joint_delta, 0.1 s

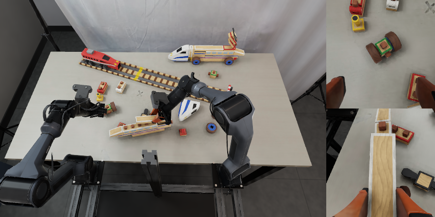R joints 24 107 -64 54 61 -100, 217 18 117, -28 62 -73, 96 23 -17, 31. L joints -5 56 -36 -3 46 5, 230 276 165, 50 -5 -86, -11 -99 0, 82. Camera -192 -49 903, 50 3 -86, 3 -100 -2

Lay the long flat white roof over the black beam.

R537486498434450561486 L500500500500500500501
